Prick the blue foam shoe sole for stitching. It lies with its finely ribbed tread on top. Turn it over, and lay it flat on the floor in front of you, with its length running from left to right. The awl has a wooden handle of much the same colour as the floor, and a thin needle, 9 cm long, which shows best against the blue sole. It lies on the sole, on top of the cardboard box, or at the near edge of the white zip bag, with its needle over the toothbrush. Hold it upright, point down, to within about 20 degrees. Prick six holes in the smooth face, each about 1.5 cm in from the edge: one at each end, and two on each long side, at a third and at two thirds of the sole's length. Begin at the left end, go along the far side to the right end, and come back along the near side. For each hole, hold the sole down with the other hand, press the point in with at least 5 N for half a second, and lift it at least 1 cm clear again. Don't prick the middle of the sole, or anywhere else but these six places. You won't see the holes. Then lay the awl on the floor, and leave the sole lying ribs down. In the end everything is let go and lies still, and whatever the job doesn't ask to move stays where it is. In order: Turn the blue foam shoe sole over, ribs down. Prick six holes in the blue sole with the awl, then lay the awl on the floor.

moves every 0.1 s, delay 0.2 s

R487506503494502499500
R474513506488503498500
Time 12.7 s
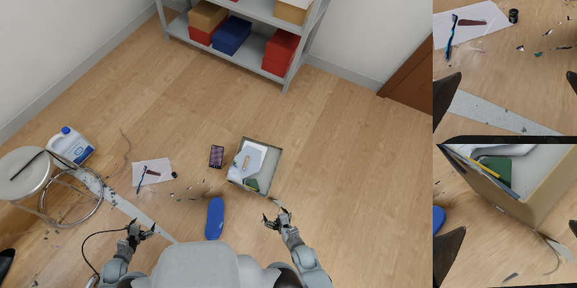C563 R566816314472560575594503533102e600728179 L408817302518558580597500478101e402733162

R467507509490502500500
R468507509490502500500
R467512508488503499500
R468508510490503499500
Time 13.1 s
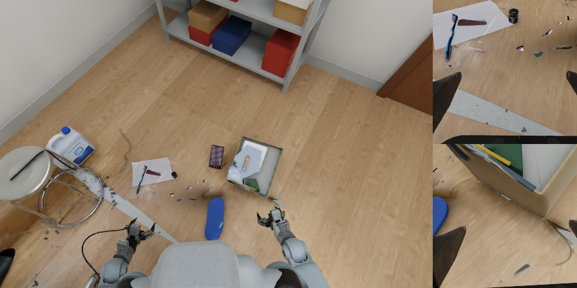C563 R557822315477573564596505528102e598735184 L408817302518558580597500478101e402733162

R468508510490503499500e495530531
R467511510488503499500e532513563
R470509509490501499500
R474512507489500496500
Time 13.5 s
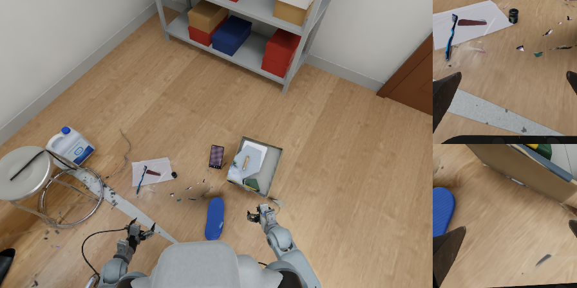C563 R544827318481584551597510520102e599746199 L408817302518558580597500478101e402733162

R468516506486503498500e517508580
R475511509490501497500
R475512510490501497500
R470516507487503498500e486514563
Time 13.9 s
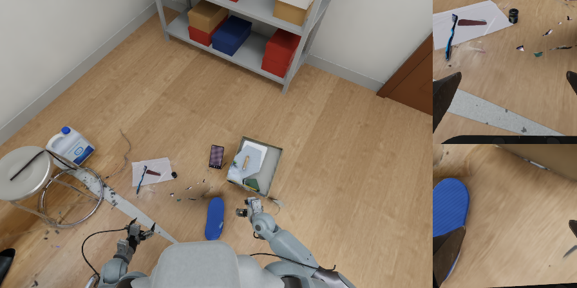C563 R533832321485592537598509516102e606749227 L408817302518558580597500478101e402733162

R475513511490502497500
R476514510489502497500
R472517507486503498500e471512550
R476514510490503497500
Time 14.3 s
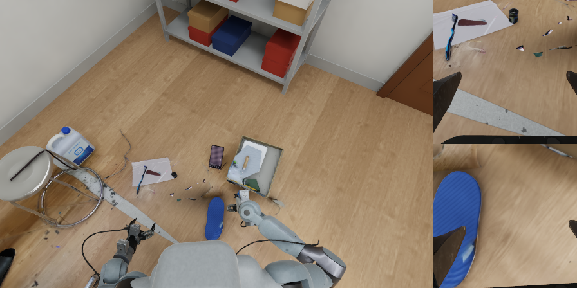C563 R521838322489597520599509510102e599755247 L408817302518558580597500478101e402733162

R478515510490503497500
R473518507487504498500e466505543
R478516510489503497500e471499542
R480517510489503497500
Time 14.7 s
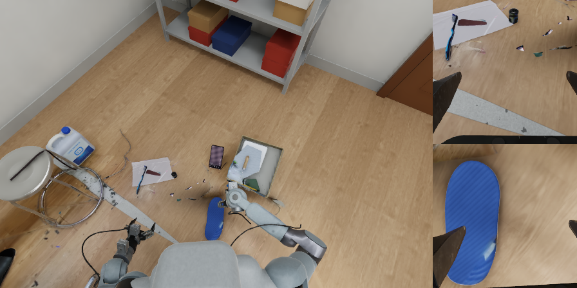C563 R509844324491600503600509504102e587759263 L408817302518558580597500478101e402733162

R479519507488504497500
R480517507489503497500e467494535
R491512504493502498500e486488530
R497511506495502498500
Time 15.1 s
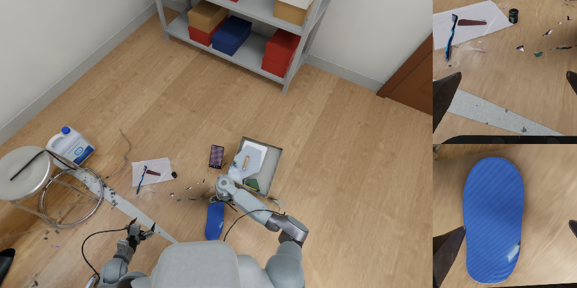C563 R499850326494599486600506499102e574759276 L408817302518558580597500478101e402733162

R495512503494502498500
R492512502494501498500e484490521
R495510502495501499500e490487522
R499508504497501498500
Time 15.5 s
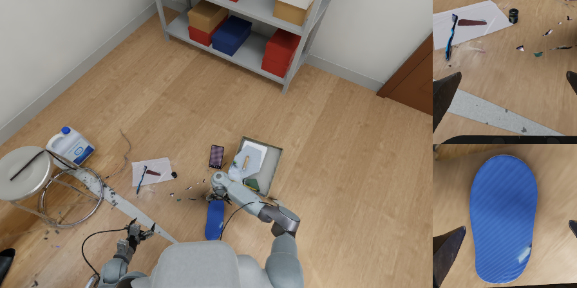C563 R496854327495598478600505496102e567756285 L408817302518558580597500478101e402733162

R498507503497501499500
R496506501497501499500e492490515
R497506502497501499500e493486518
R499506504498500498500
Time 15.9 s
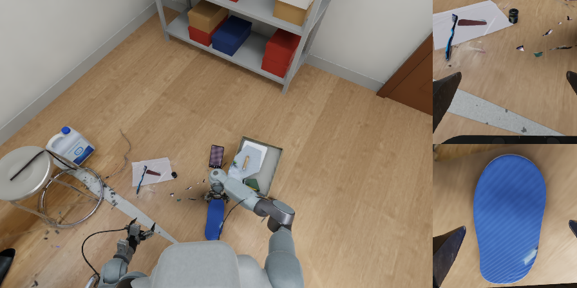C563 R494857328495596474600503494102e563753290 L408817302518558580597500478101e402733162

R499505502
R499502500
Re502493507
Re502493507
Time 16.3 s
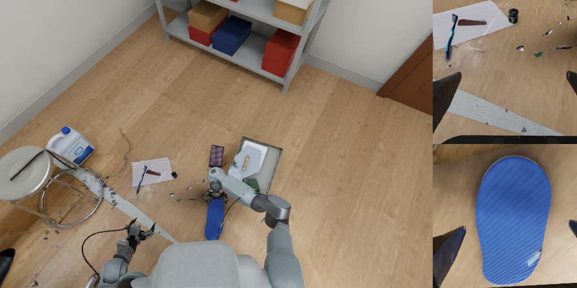C563 R494859329497596472600502494102e560750294 L408817302518558580597500478101e402733162

R503500502
R503501501
R502501499
hold
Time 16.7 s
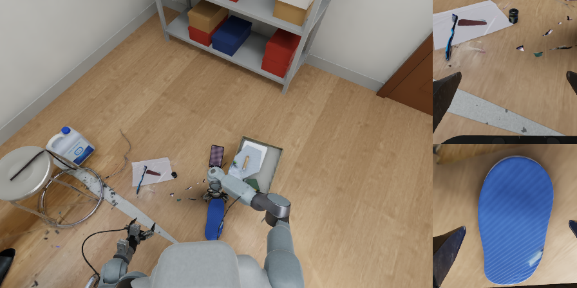C563 R493858329496596472600502494102e561749296 L408817302518558580597500478101e402733162

hold
hold
hold
hold
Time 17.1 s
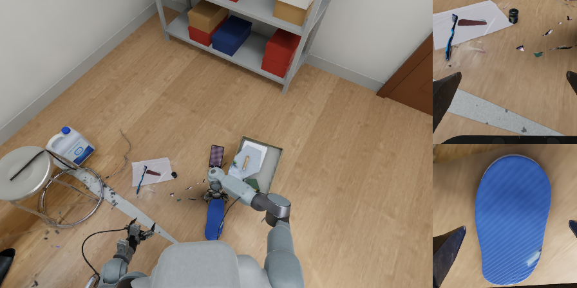C563 R494859328497596472600501494102e560749296 L408817302518558580597500478101e402733162

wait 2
R499512499
R498521497
R500524494
R500520495e491496506
R501514497e494492509
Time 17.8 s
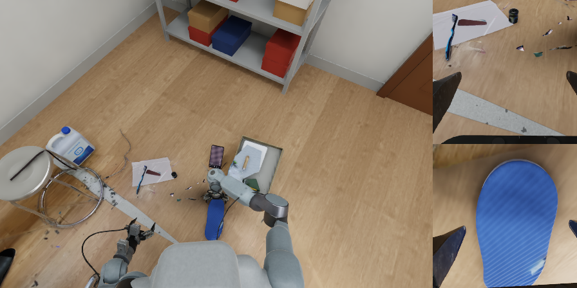C563 R493864328496596473600502494102e558749296 L408817302518558580597500478101e402733162

R503510501
R501510501
R500509500
R501506498e497494506
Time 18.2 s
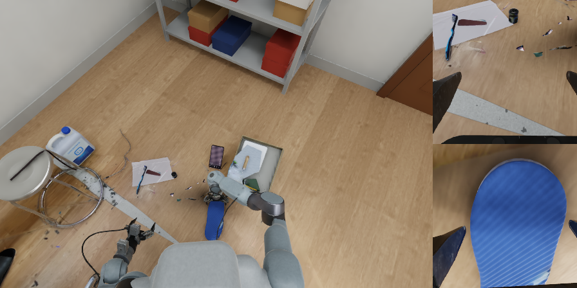C563 R493869328496596472600502494102e555748298 L408817302518558580597500478101e402733162

R501506498e497492508
R501506502
R500508500
R500507499
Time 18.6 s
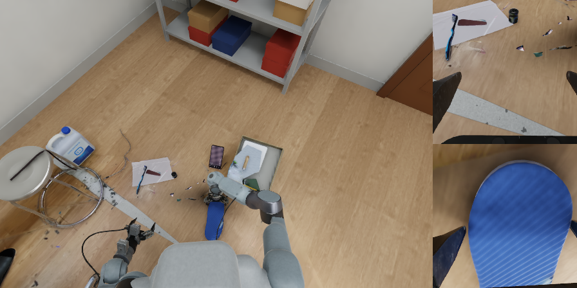C563 R493872328496596472600502494102e553747299 L408817302518558580597500478101e402733162

R501505498499500500460
R500502498500500500460e499497503
R500501498500500500460e500496503
R500501498500499500460
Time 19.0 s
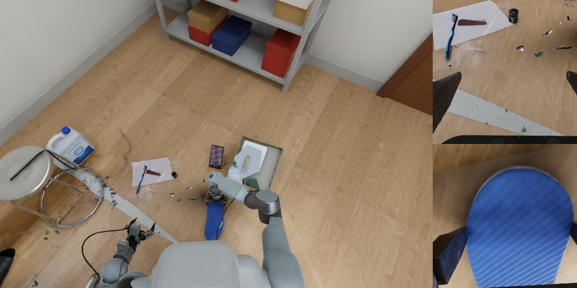C563 R493873328496596472600502493094e552747299 L408817302518558580597500478101e402733162

R500501498500500500460
R500501498
hold
hold
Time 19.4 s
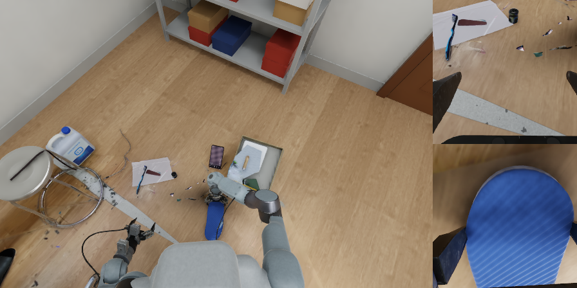C563 R493873328496596473600502493094e552746300 L408817302518558580597500478101e402733162

hold
R500488499
R500476499
R498470503505495506490
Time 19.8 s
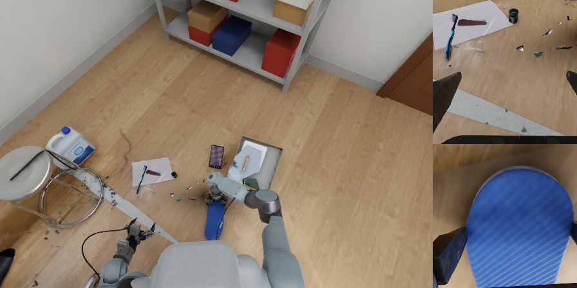C563 R493872327497596472600502493094e555745300 L408817302518558580597500478101e402733162

R494471504510491511490
R494472499511489512490
R490471496511488513490e542478501
R489471496512489513490e538476501
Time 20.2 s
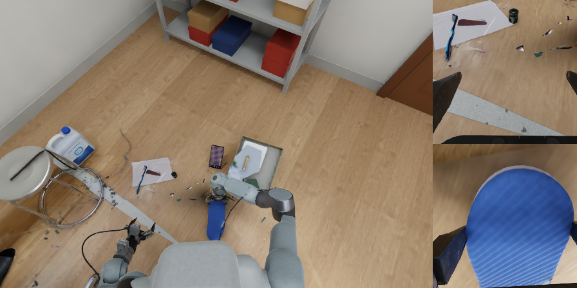C563 R494862328489598482599512503094e569741300 L408817302518558580597500478101e402733162

R492472497512489512490
R488473493511489512490
R487473494511489512490
R486474493511489513490
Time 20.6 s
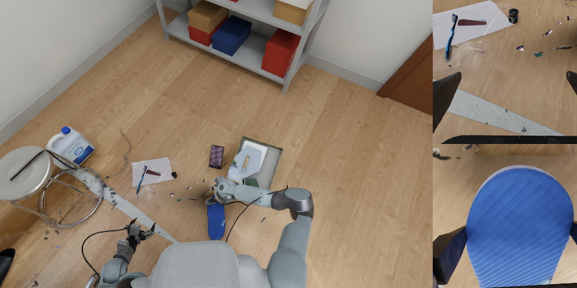C563 R491852326473596495594527522094e584733298 L408817302518558580597500478101e402733162

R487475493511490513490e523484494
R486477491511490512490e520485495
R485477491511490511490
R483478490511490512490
